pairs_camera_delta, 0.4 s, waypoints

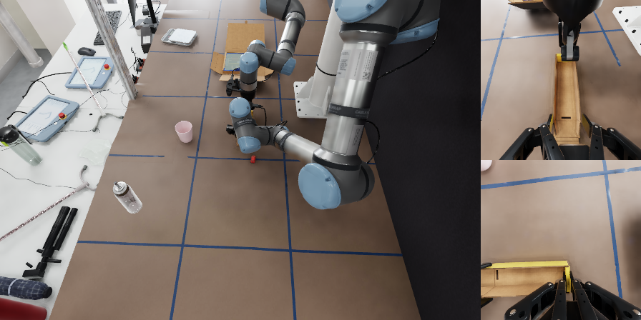R 38 -243 1381, 2 53 85, 15 -84 52, 10. L 15 -113 1289, 6 24 97, 99 12 -9, 66. Camera 1020, -1 -57 -82

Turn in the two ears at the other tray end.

R: position x=+0 y=+0 z=+0 grip=-10 | L: position x=-3 y=+9 z=-5 rotation rx=-0.6 ry=-0.3 rz=+0.2 grip=-1
